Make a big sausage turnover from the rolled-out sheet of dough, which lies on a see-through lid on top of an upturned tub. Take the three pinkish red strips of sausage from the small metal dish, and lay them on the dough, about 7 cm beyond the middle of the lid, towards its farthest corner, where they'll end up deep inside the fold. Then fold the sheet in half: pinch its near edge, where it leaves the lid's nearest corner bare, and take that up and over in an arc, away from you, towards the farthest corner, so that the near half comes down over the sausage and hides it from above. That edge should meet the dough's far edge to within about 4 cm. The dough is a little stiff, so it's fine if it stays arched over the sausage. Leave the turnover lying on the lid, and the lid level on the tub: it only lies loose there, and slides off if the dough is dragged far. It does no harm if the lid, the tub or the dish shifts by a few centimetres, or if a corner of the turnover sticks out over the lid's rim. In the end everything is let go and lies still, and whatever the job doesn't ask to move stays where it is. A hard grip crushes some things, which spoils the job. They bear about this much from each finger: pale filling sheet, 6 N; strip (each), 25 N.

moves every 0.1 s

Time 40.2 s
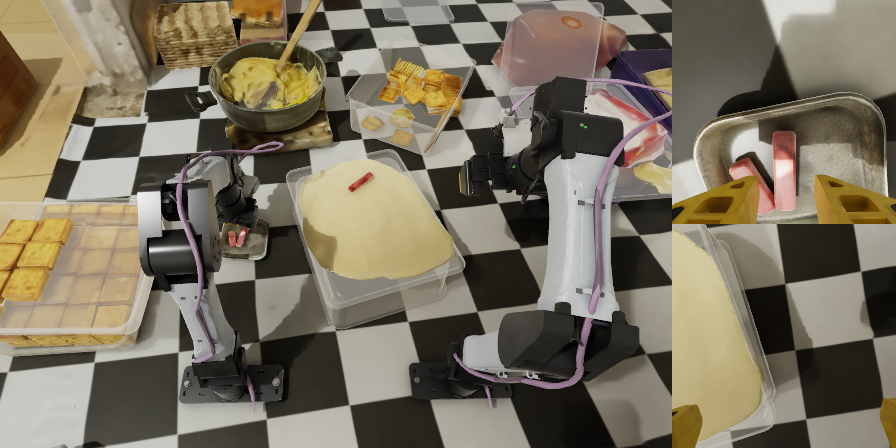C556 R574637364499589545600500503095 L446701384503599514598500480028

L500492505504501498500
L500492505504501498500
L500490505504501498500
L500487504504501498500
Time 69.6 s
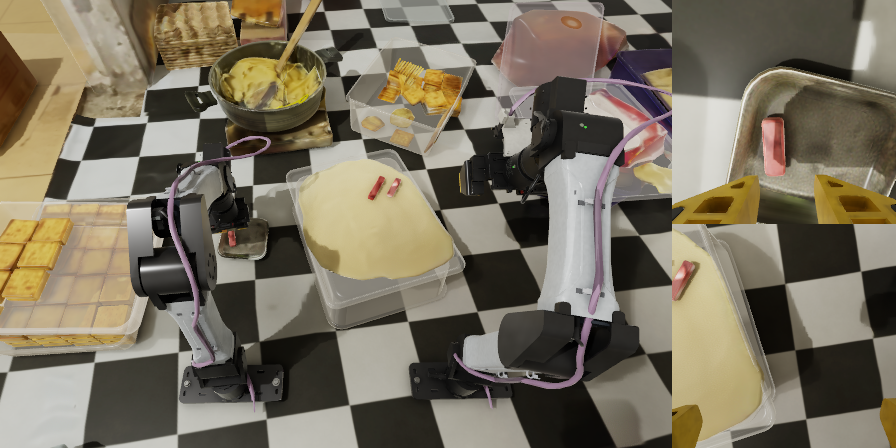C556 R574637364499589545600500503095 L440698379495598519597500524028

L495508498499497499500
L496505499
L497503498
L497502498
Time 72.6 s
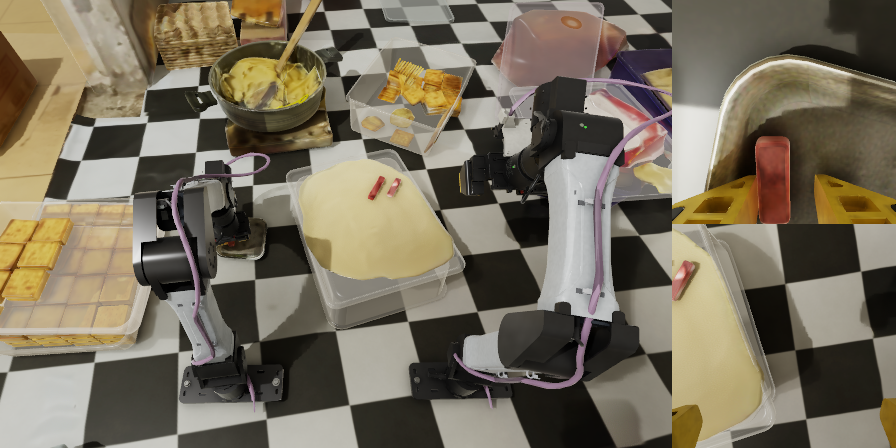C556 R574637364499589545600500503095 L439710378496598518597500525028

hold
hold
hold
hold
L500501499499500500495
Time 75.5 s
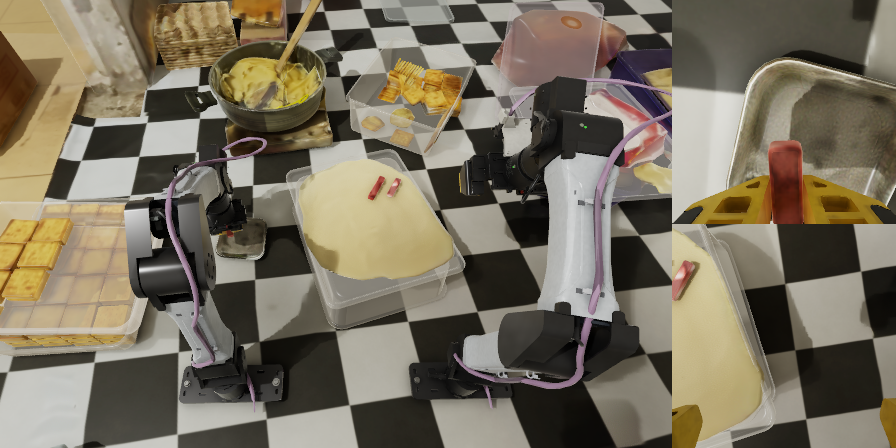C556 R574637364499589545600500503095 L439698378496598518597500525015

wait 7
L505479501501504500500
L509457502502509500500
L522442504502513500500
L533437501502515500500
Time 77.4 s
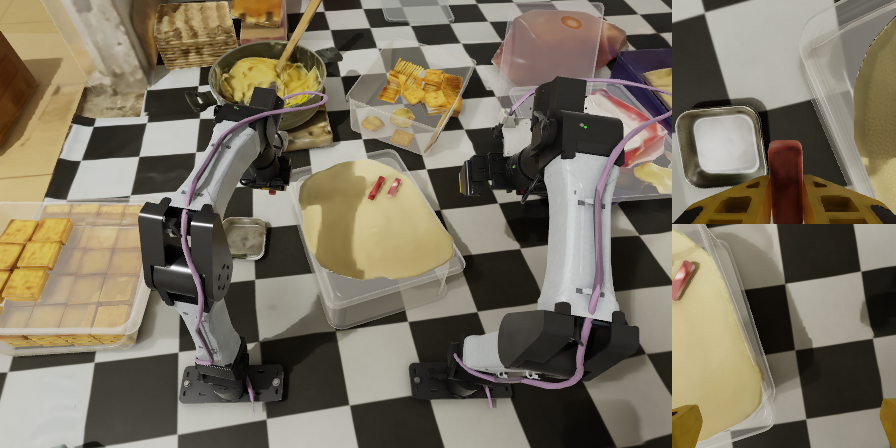C556 R574637364499589545600500503095 L469667386504596527599499490015

L539498502498506501500
L530499501499505501500
L529501501498504501500
L530503502498504501500
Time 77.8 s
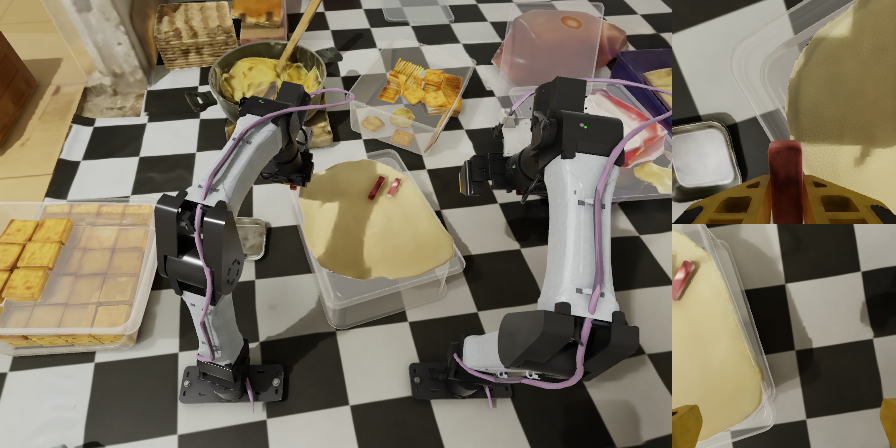C556 R574637364499589545600500503095 L480665388507596527598498482015

L537502505499505501500
L529504501498504502500
L530506501498505502500
L530506502499505502500
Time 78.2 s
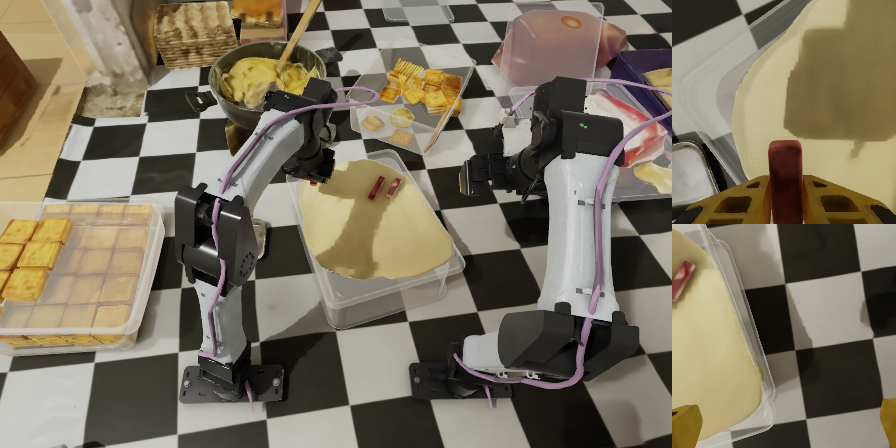C556 R574637364499589545600500503095 L492664390510596528597498474015

L537507505499506502500
L527508502499504502500
L530510502497505503500
L530512502496505503500
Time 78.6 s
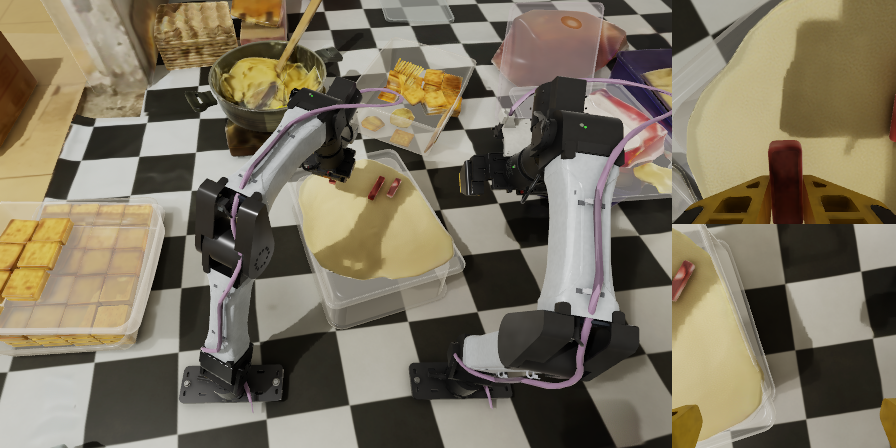C556 R574637364499589545600500503095 L503664392512595528594498466015

L537513506496506503500
L526514501495504504500
L521520497494504504500
L514522495494504505500
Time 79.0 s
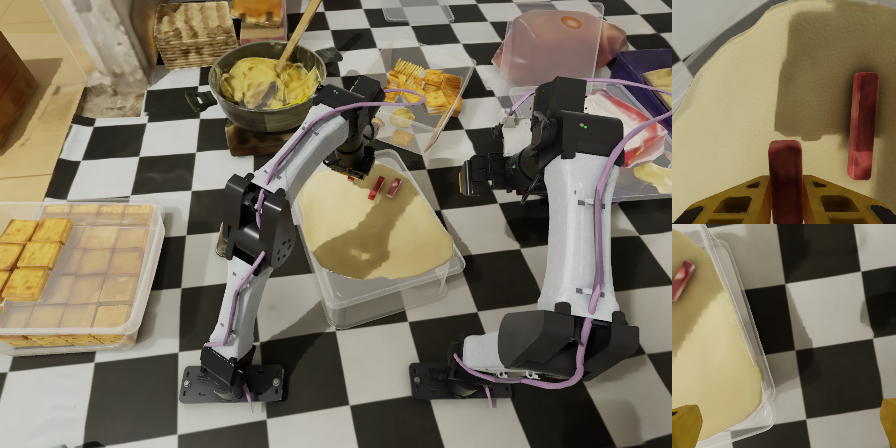C556 R574637364499589545600500503095 L513667395512596525592498461015

L514522497495504504500
L514522498495504504500
L514520497495504503500
L511517497496504503500
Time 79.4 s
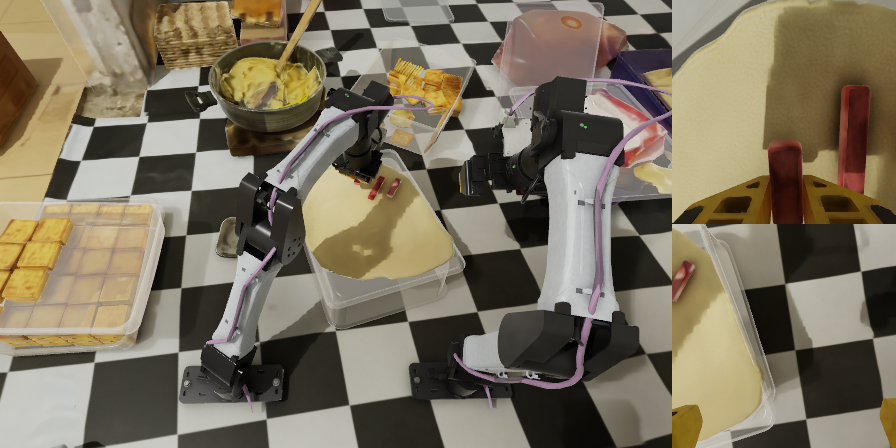C556 R574637364499589545600500503095 L517671396511597523591499458015

L508515497496504503500
L505513497497503503500
L504514496497502502500
L502516495497502502500
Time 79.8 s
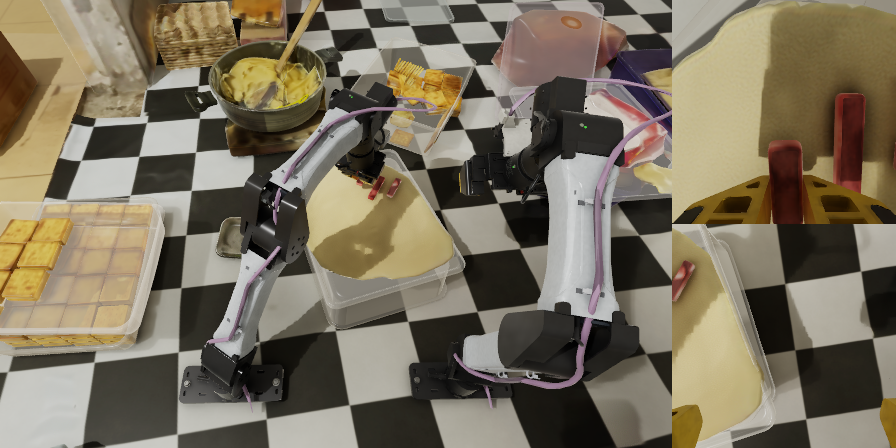C556 R574637364499589545600500503095 L518672397511597522590499457015

L502519495497502502500
L502518495497502502500
L502513496498501501514
L503508497499501501508
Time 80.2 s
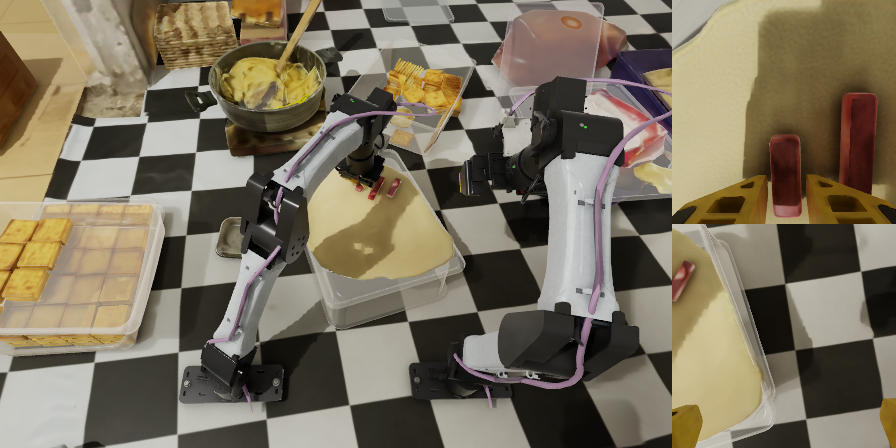C556 R574637364499589545600500503095 L518675396510597521590500457023

L502507496
L502507495
L502507495
L501506495
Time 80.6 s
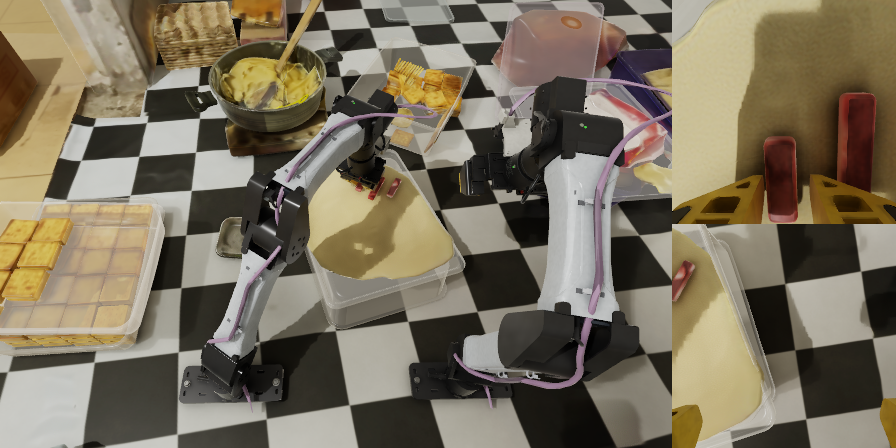C556 R574637364499589545600500503095 L519677396510597520590500456023

L500504497
hold
hold
hold
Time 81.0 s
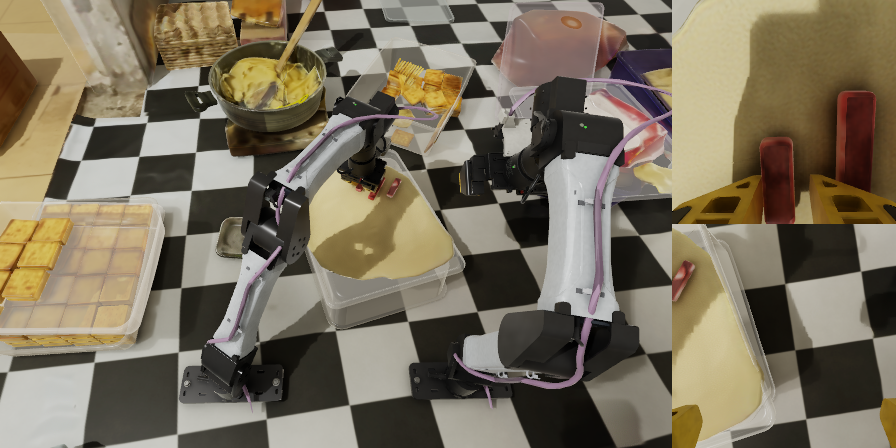C556 R574637364499589545600500503095 L519677396510598520590500456023

hold
hold
L497491496
L496481494
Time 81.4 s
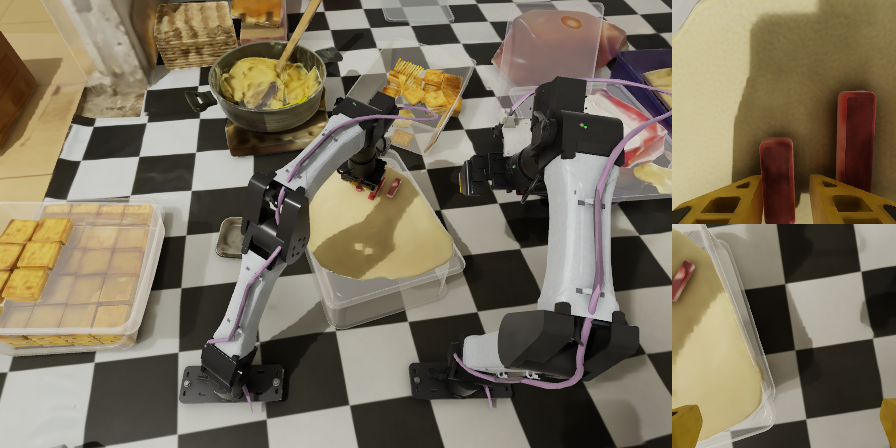C556 R574637364499589545600500503095 L519677395510598519590500456023

L494471491
L493462490
L491464484500508501509
L488471474499517504509
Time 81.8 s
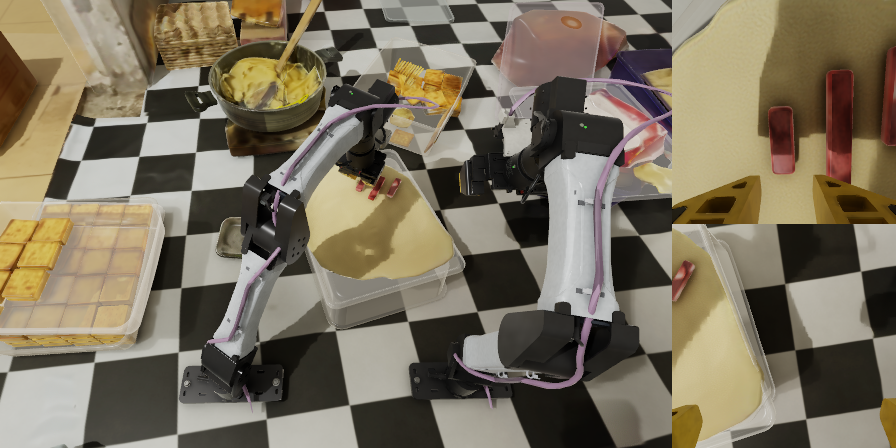C556 R574637364499589545600500503095 L517669393510598519588501453029

L486477465499524506506
L487474460500527505500
L489473460502529504500
L491475462502529503500
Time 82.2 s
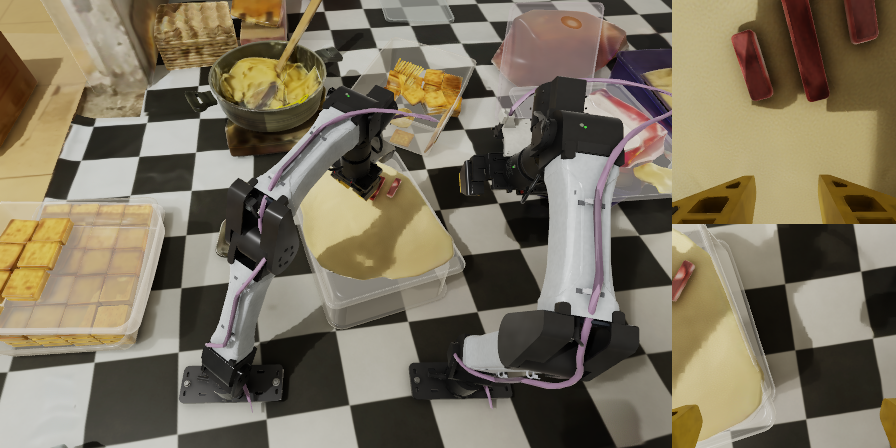C556 R574637364499589545600500503095 L513665380507599514574505432032

L491480463502530503500
L492484464501529504500
L492486464501529504500
L493487464501529504500
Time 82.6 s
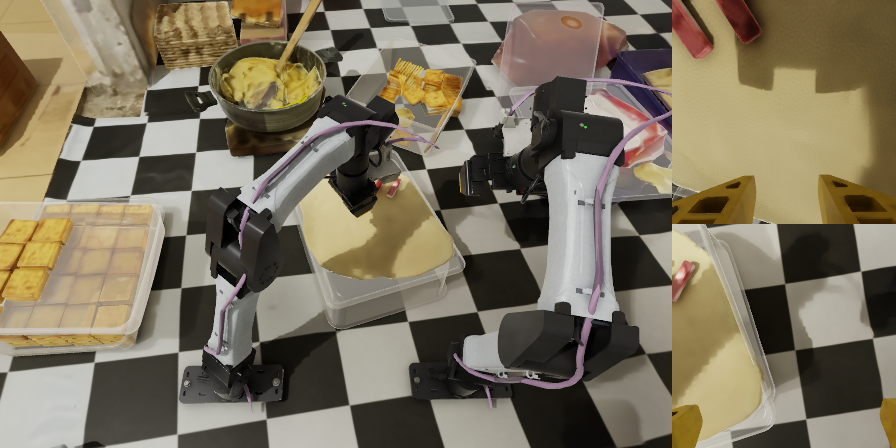C556 R574637364499589545600500503095 L511662368506599512551507414032

L491489462501530504500
L491490463501529504500
L490492463502529504500
L491494464502529504500
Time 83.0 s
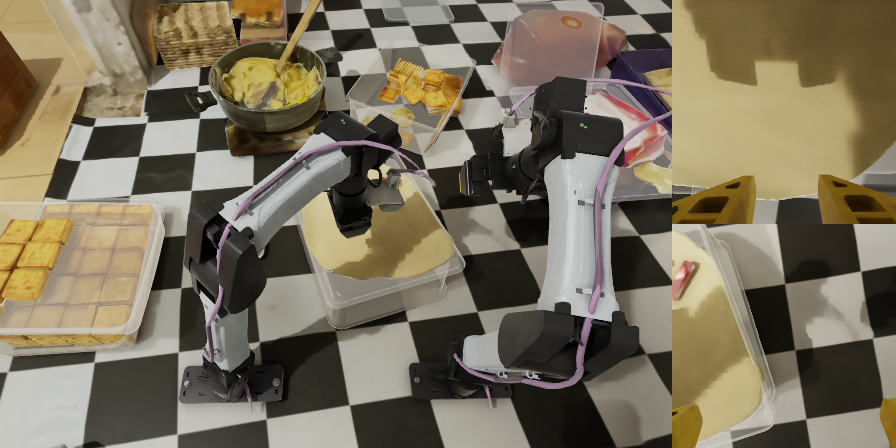C556 R574637364499589545600500503095 L509661357504600509527508404032

L493495477502521503500
L495497482502519502500
L496500485502517502500
L495503482502516503500
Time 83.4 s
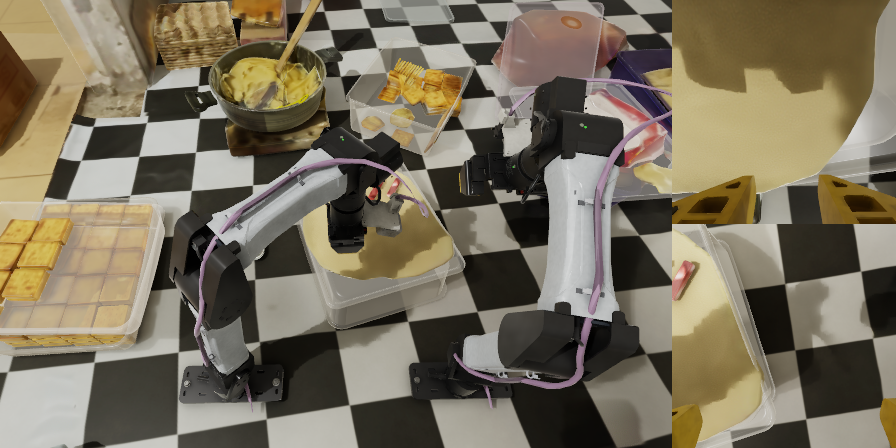C556 R574637364499589545600500503095 L507663348501600507503507400032

L498498487502512501500
L499498493503511500500
L499500497502509499500
L499503497502509500500
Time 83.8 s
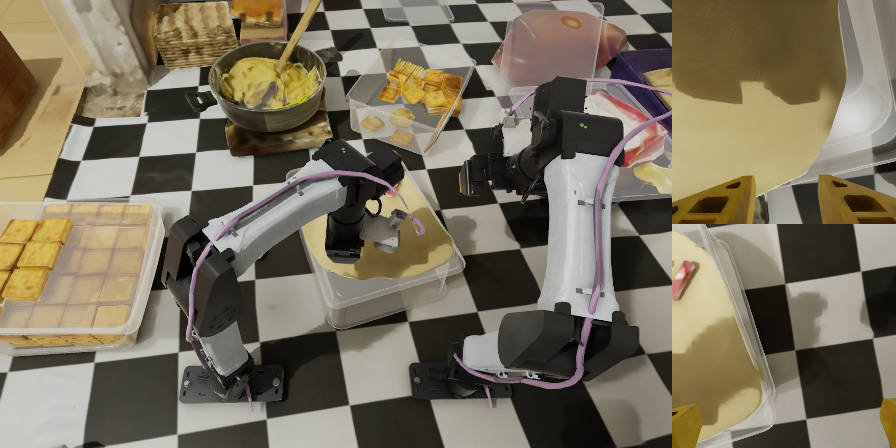C556 R574637364499589545600500503095 L506665344499600507492507401032

L500502497502509500500
L501501497502508499500
L500500498502508499500
L500500498502507499500
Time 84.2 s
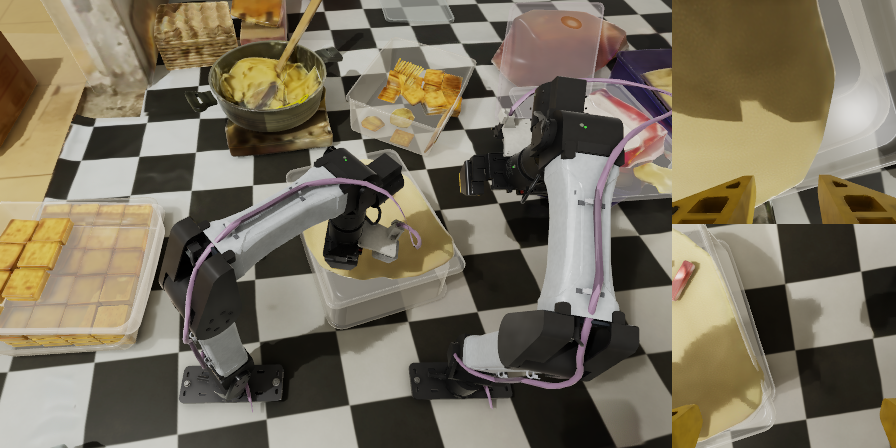C556 R574637364499589545600500503095 L506668343498600507484507401032

L501498499502506499500
L501496499502504498500
L501494501502502498500
L500493501
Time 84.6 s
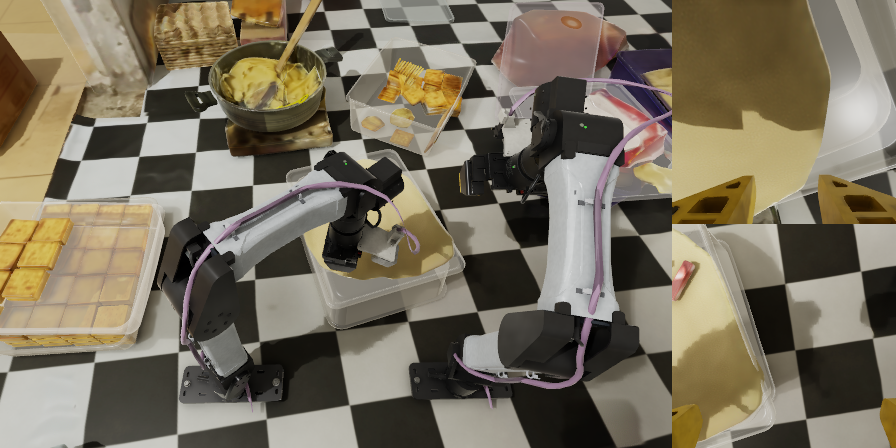C556 R574637364499589545600500503095 L506669342499600508481507402032

L500493501
L500493500
L500493500
L501494501
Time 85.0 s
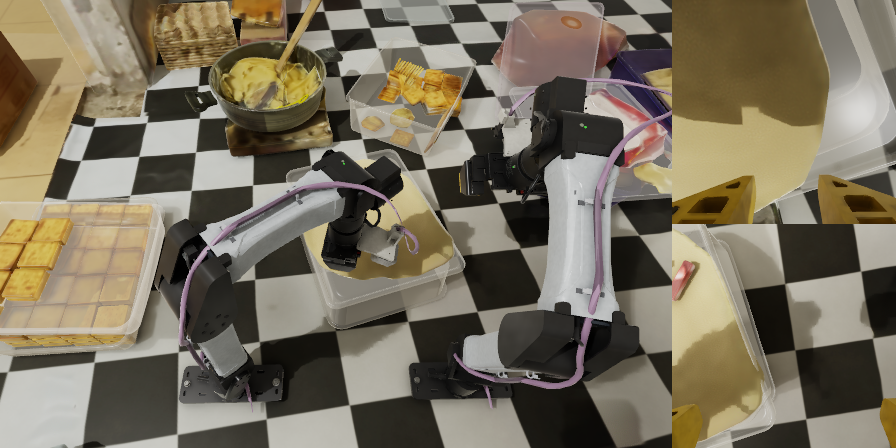C556 R574637364499589545600500503095 L506668342500600508480508402032

L501496501
L502497502
L502497501
L501498501
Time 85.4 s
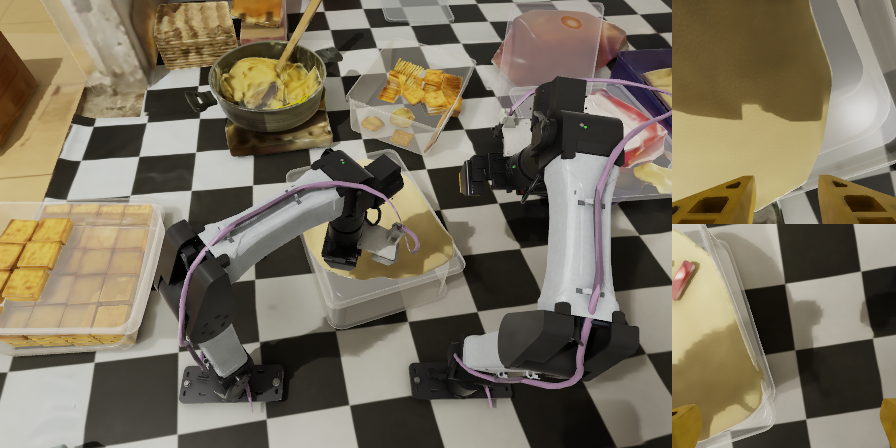C556 R574637364499589545600500503095 L506667343501600509480509402032

hold
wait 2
L500508499
L499514498
L499519497
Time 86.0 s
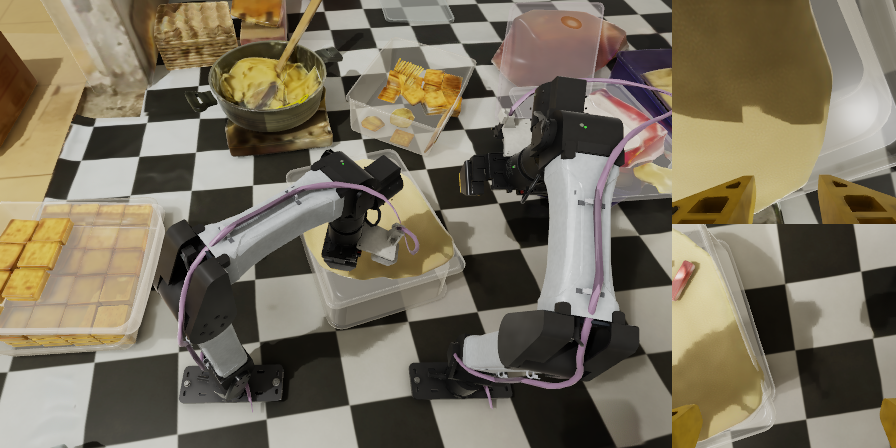C556 R574637364499589545600500503095 L506668343501600509480509402032

L498520496
L500515498
L500512499
L500511499
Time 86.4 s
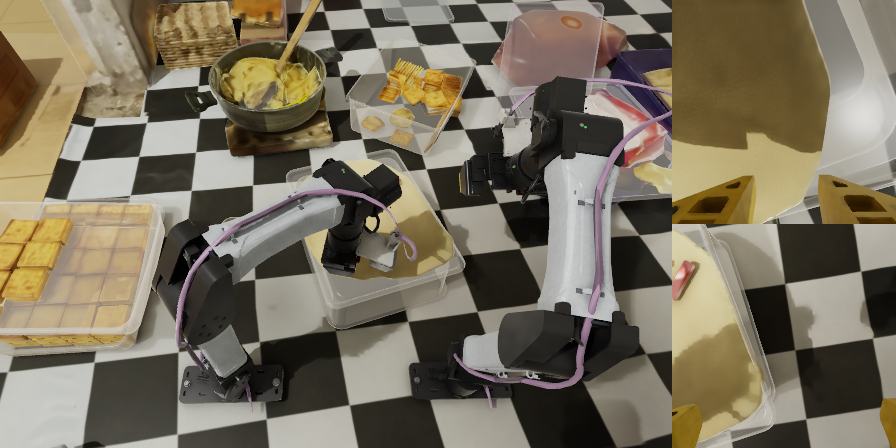C556 R574637364499589545600500503095 L506673342500600509480509402032

L499513498
L499514498
L499513499
L500509499
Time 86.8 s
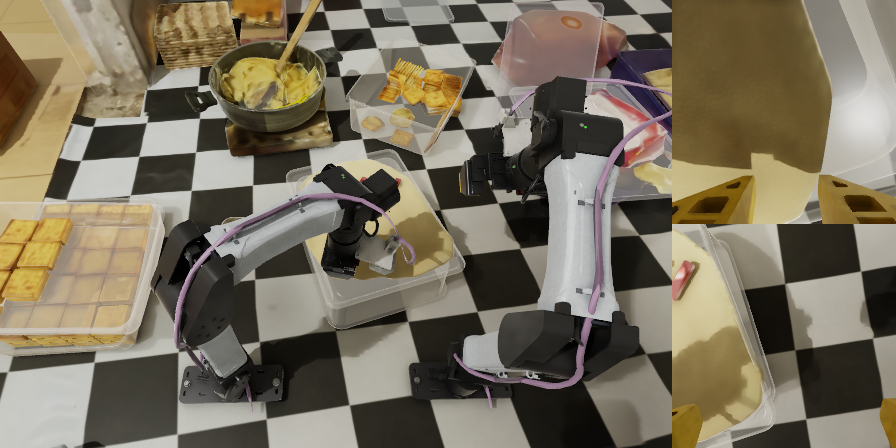C556 R574637364499589545600500503095 L506675342500600509480509402032

L500507499
L499506498
L498506498
L498506497
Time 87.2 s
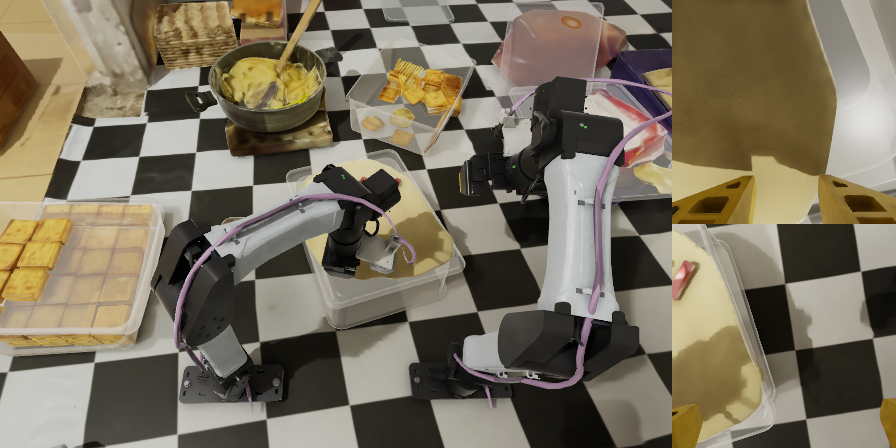C556 R574637364499589545600500503095 L506675342501600510480510403032

L497506497
L498505498
L499502499
hold
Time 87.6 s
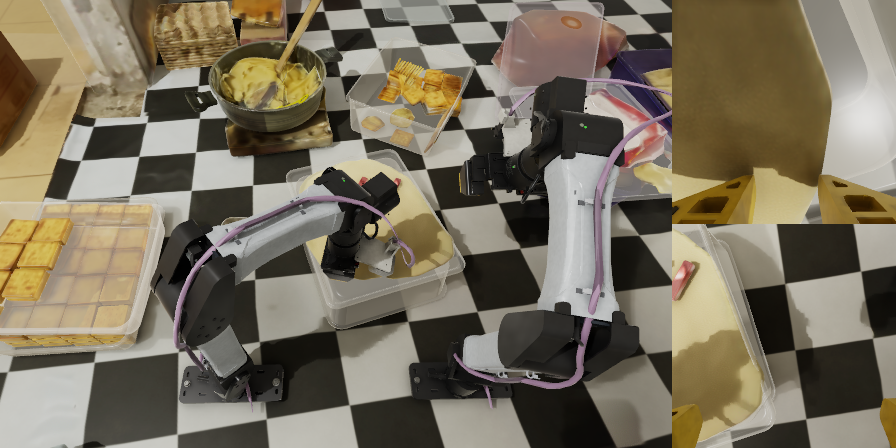C556 R574637364499589545600500503095 L505677342500600509480509402032

hold
hold
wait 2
L500500500500500500477
L500500500500500500477
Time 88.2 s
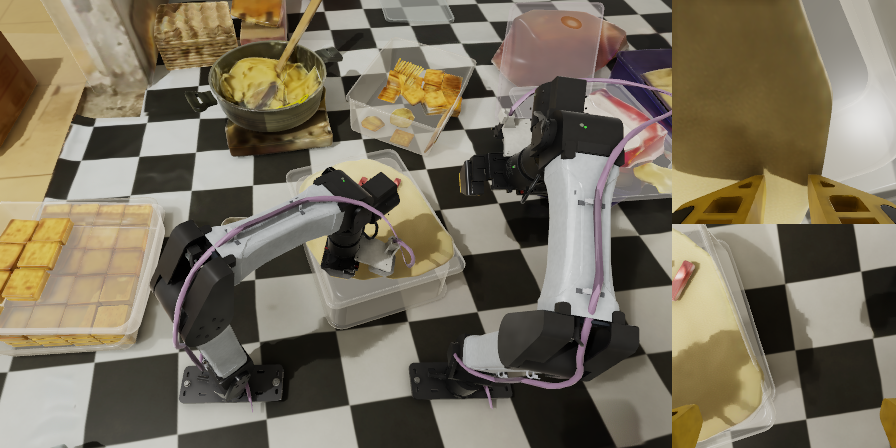C556 R574637364499589545600500503095 L505677342500600509480509402015

L500500500500500500488
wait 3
L500491501
L500482502
L503462511504500497500
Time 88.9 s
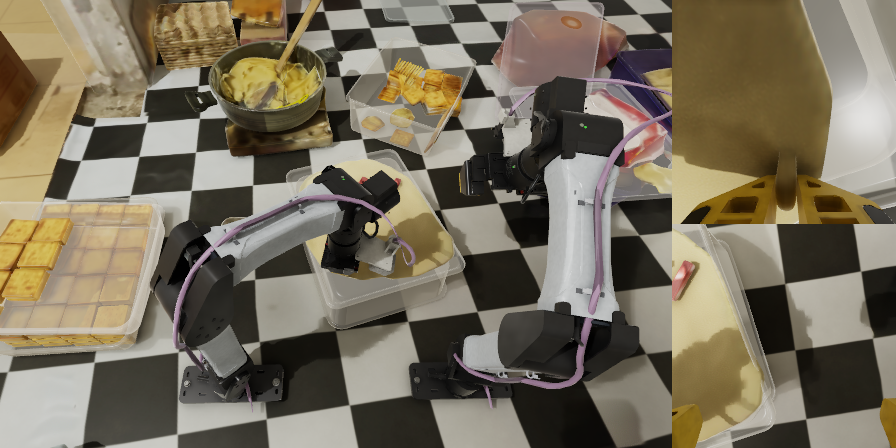C556 R574637364499589545600500503095 L505674342500600509480509402010

L506445520508501494500
L505457518507501495500
L504475513505501497500
L501493505
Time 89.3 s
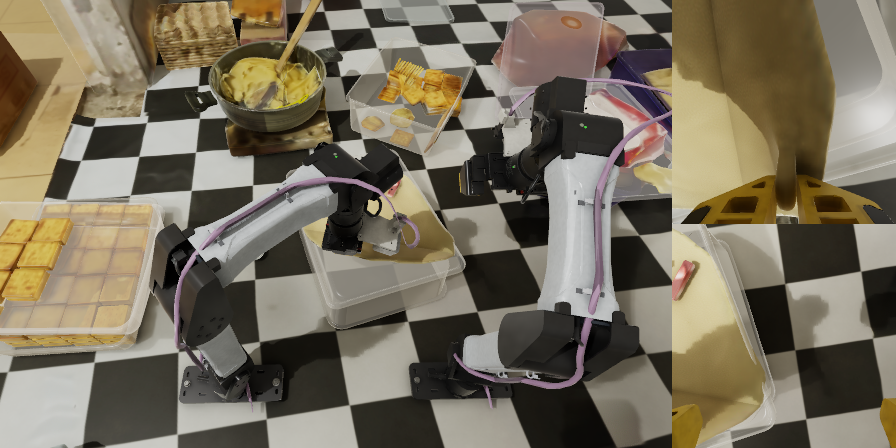C556 R574637364499589545600500503095 L507663346505599516481517403010

L500497502
L501497503
L501497503
L501497502
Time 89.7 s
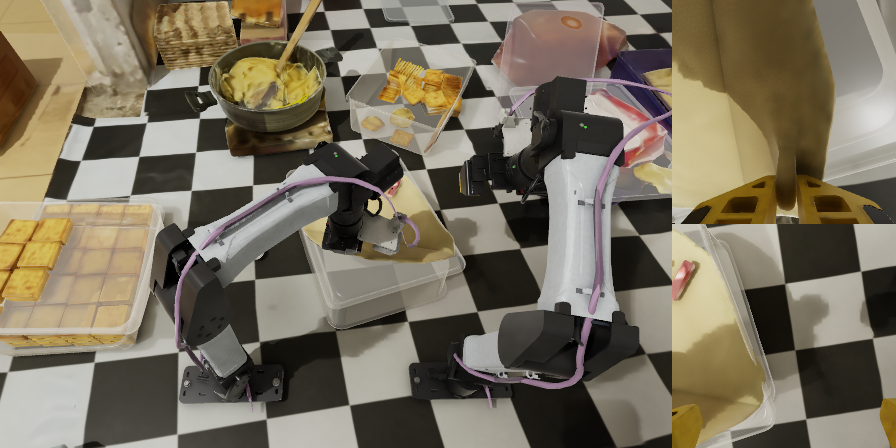C556 R574637364499589545600500503095 L507662346505598517481517403010

L501498502
hold
hold
hold
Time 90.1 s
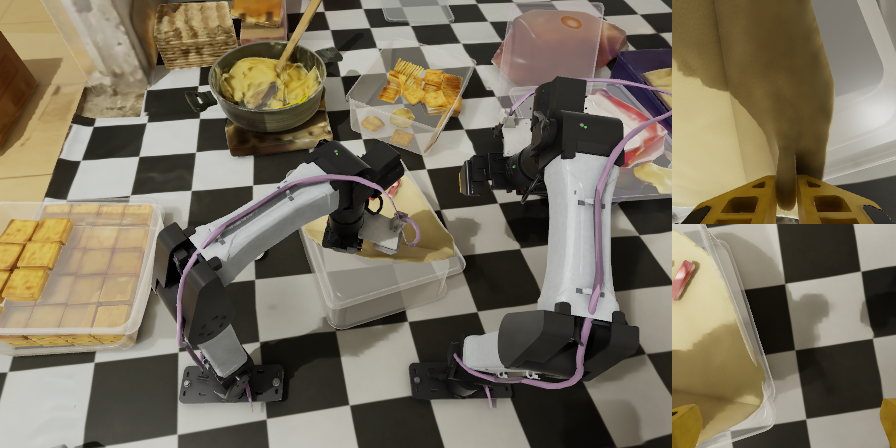C556 R574637364499589545600500503095 L507662346505599517480517404010

hold
L499513495497500501500
L498522491496500502500
L497529488494500504500
L496529487494499504500
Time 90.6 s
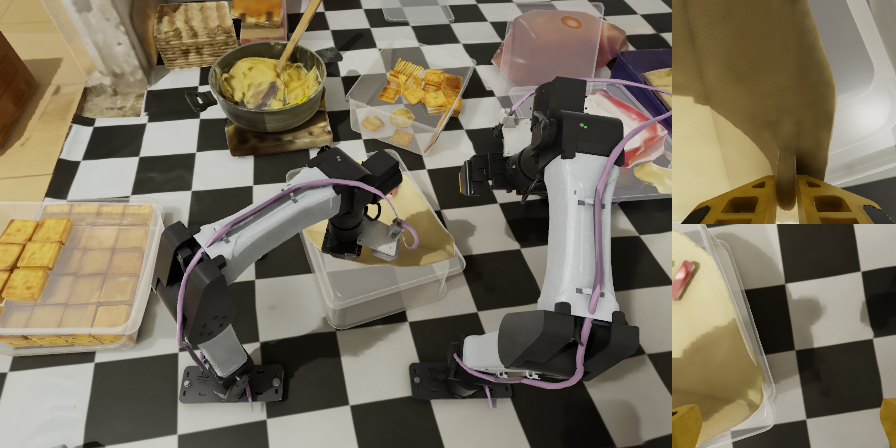C556 R574637364499589545600500503095 L507666344503599512479512403010

L497524490496499503500
L497519493498498503500
L497517495
L498516496
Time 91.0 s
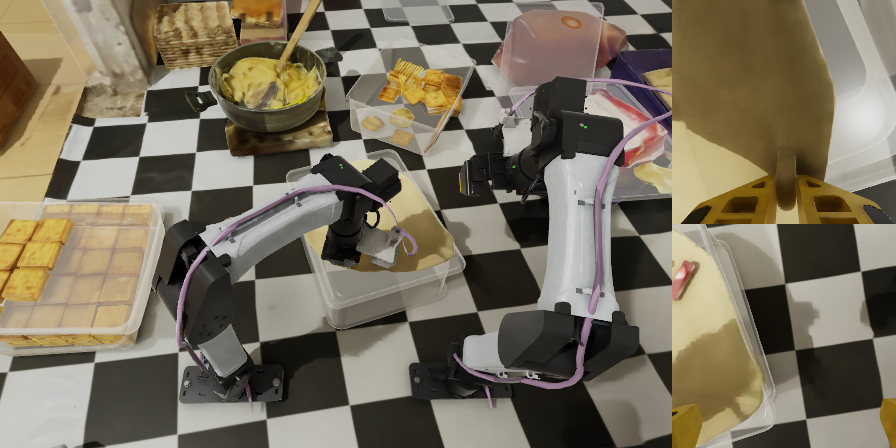C556 R574637364499589545600500503095 L506671343502600509479509403010

L497517496
L497516497
L498515497
L497514498
